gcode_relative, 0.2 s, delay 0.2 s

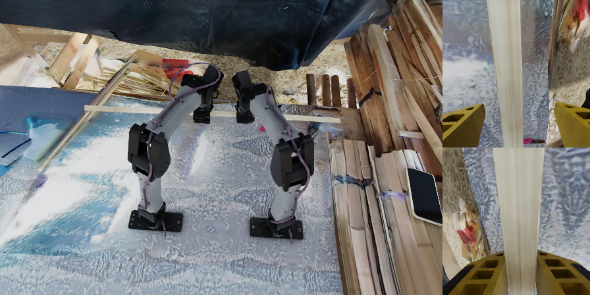R 409 -87 151, 35 -2 -94, -94 -1 -35, 22. L 410 79 169, 37 8 -93, 93 0 37, 67. Camera -136 -7 918, 46 1 -89, 6 -100 2

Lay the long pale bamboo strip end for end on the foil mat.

T1 G91 G1 X12.9 Y-30.7 Z11.4 A-2.0 B-2.4 C3.2 S0.0
T2 G91 G1 X-17.1 Y12.9 Z32.5 A1.9 B1.4 C-6.3 S72.5
